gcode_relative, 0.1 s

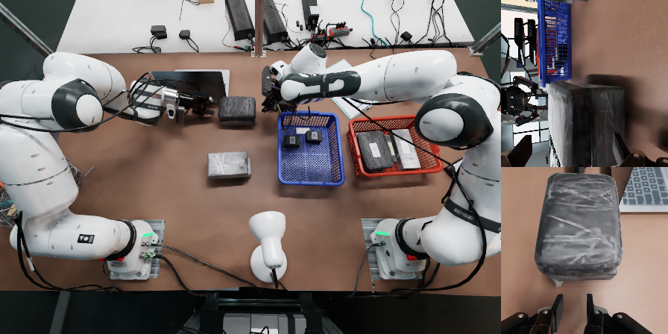R 569 -16 88, 1 47 -88, 100 -3 0, 30. L 575 212 81, -5 -94 -33, 1 33 -94, 88. Camera -11 34 933, 32 2 -95, 0 -100 -2

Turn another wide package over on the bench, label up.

T1 G91 G1 X0.4 Y8.2 Z-0.2 A0.0 B0.0 C0.0 S30.5
T2 G91 G1 X-0.2 Y-1.7 Z-0.1 A0.0 B0.0 C0.0 S88.8
